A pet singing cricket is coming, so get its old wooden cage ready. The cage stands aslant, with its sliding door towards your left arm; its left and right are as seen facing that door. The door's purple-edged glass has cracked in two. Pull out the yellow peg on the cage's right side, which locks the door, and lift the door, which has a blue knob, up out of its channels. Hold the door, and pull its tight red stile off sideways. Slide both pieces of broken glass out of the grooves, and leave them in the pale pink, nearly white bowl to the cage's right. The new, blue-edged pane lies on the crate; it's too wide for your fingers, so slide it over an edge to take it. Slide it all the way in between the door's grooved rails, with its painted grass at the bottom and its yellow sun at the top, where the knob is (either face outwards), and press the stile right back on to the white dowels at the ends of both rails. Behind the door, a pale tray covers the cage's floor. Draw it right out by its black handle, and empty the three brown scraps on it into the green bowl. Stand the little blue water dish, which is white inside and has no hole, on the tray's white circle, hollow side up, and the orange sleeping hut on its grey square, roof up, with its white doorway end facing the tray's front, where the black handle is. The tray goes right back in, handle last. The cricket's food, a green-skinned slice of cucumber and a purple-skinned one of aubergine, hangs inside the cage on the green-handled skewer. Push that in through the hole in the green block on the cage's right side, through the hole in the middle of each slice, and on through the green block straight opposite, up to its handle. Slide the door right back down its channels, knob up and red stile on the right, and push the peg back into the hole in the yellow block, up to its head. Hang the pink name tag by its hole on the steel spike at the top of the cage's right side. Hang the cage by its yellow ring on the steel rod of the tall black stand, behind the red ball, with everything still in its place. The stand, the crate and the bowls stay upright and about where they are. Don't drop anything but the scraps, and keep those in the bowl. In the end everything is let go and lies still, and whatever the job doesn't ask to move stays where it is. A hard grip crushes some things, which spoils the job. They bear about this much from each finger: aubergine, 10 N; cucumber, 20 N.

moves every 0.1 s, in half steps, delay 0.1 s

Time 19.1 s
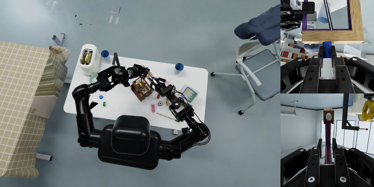C574 R519795362442519579420504440012e591771260 L514775369572556541441519578017e414739315

R498500500500500500488
R500500500500500500494
R500500500500500500494
R500500498500500500494
hold
R515496478
R531490458
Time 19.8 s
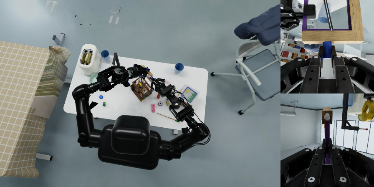C574 R520795360442519579420504440007e593769258 L514775369572556541441519578017e414739315

R543488445
R545486438
R544494449497504503494
R542504460494508508494
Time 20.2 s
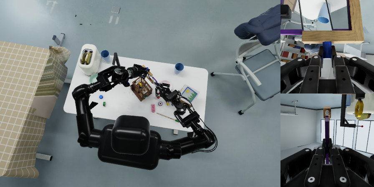C574 R530792348443519580419501442007e598765248 L514775369572556541441519578017e414739315

R541536493477526524494
R544566521461542538494
R539582528454548541494
R544586531452550540494
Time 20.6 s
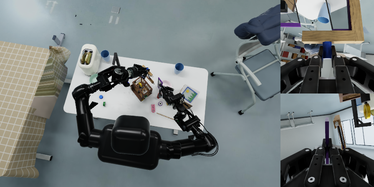C574 R538804351460529587410471468007e597768246 L514775369572556541441519578017e414739315

R544586533447548537494
R545586535444548533494
R543578537447546527494
R541578536446542525494
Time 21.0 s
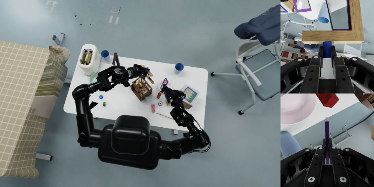C574 R548823357481557580417447519007e591775252 L514775369572556541441519578017e414739315

R531556530459532518494
R522536526472522513494
R509516514487510507494
R504500507e500492510
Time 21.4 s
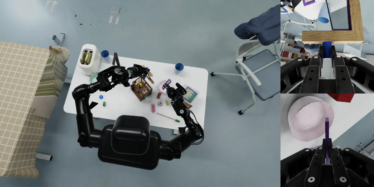C574 R553833361488573567428447544007e586778261 L514775369572556541441519578017e414739315

Re503492505
hold
hold
hold
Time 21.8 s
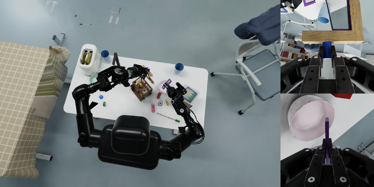C574 R553832361487573567428447544007e586777262 L514775369572556541441519578017e414739315

R498518502
R498538502
R497548497
R499546494
R499538496e495500507
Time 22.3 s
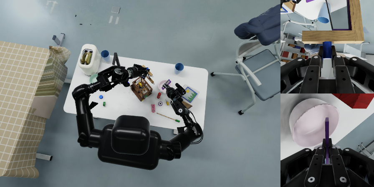C574 R553841362487572568428446544007e584779262 L514775369572556541441519578017e414739315

R499534496e498496509
R502520500
R500514500
R498506500500500500514
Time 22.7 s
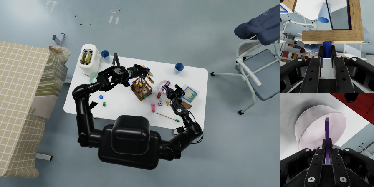C574 R553844362487573568428446544007e584779263 L514775369572556541441519578017e414739315

R500504500500500500514
R500502500500500500511
hold
hold
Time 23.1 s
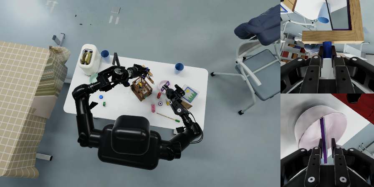C574 R553845362487572568428446544019e585779262 L514775369572556541441519578017e414739315

hold
R501480485
R504458474
R506442472
R504440470502498498500
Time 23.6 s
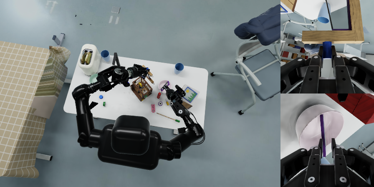C574 R554836357488573568428447544019e588775260 L514775369572556541441519578017e414739315

R488426482512488491509
R476416493522480487509e533452490
R459406501530470481505e530448495
R448400508537462475500
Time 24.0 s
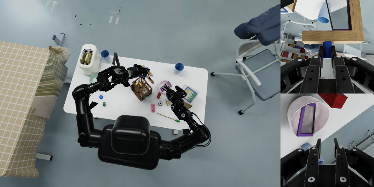C574 R548818357483561577416450521028e594768257 L514775369572556541441519578017e414739315

R436402508543456474500
R430410508547452471500
R426424507548448468500
R426432507550448468500
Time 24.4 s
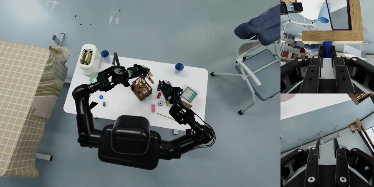C574 R534801359467540585408467479028e595764257 L514775369572556541441519578017e414739315

R434454509548452468500
R437474510547454471500
R452494507534466478500
R468504505521478485500
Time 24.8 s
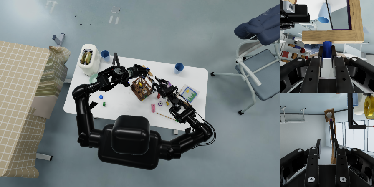C574 R522795360445521581417499444028e594764260 L514775369572556541441519578017e414739315

R484504504511490493500
R495502503
hold
hold
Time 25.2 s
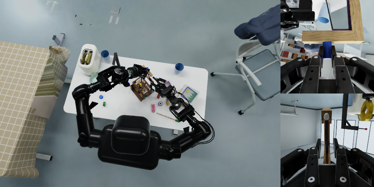C574 R519795361442519579420504441028e593765263 L514775369572556541441519578017e414739315

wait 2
R488506519
R474510541500498498500
R467508544
R468506540
